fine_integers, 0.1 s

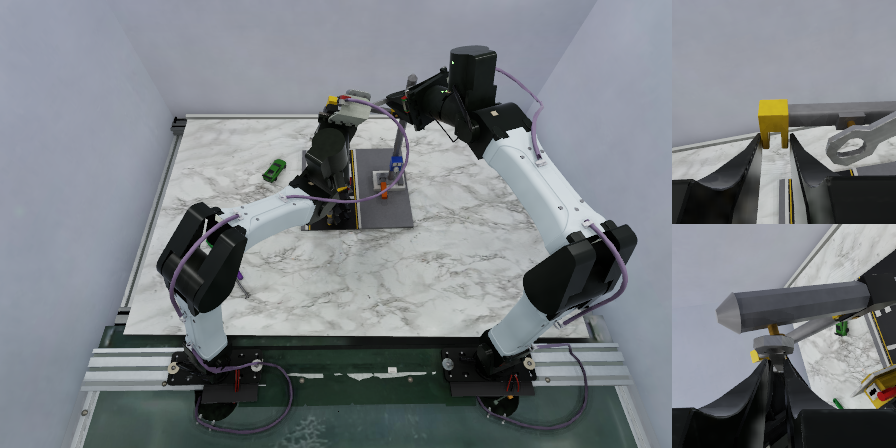R 471 -86 337, 81 41 -42, -27 -37 -89, 9. L 488 46 293, 99 -1 15, 3 -96 -27, 18. Camera -108 40 840, 49 -1 -87, -1 -100 0
47125,-8589,33694,-19017,9101,-8229,942,48798,4555,29299,-19049,2744,-22172,1838

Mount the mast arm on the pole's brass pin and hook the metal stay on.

46996,-8867,33564,-19013,9099,-8234,0,48797,4526,29296,-19054,2770,-22176,0
